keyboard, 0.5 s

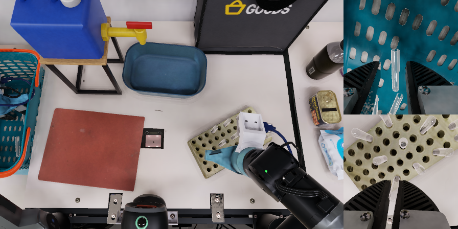R 160 614 68, 0 98 20, 99 3 -11, 9. L -536 816 237, -3 100 0, 94 3 34, 31. Camera 849, 0 96 28, 100 0 0

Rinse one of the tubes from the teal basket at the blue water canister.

R> f17 k1 x9 L> f15 x31
